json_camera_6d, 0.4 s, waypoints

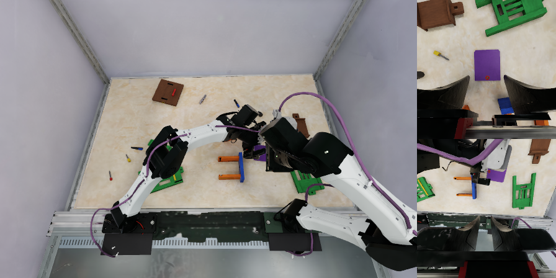R 203 78 675, -3 0 100, 100 0 3, 26. L 216 39 907, 78 39 49, -15 88 -46, 87. Camera 862, -3 -48 -88
{"right": {"position": [0.203, 0.078, 0.675], "rotation": [-0.003, -1.000, -0.004, 1.000, -0.003, 0.028], "gripper": 0.026}, "left": {"position": [0.216, 0.039, 0.907], "rotation": [0.606, -0.282, -0.744, -0.149, 0.878, -0.455], "gripper": 0.087}}

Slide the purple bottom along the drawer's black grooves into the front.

{"right": {"position": [0.203, 0.078, 0.675], "rotation": [-0.001, -1.000, -0.004, 1.000, -0.001, 0.028], "gripper": 0.027}, "left": {"position": [0.212, 0.048, 0.924], "rotation": [0.613, -0.291, -0.735, -0.148, 0.871, -0.468], "gripper": 0.088}}
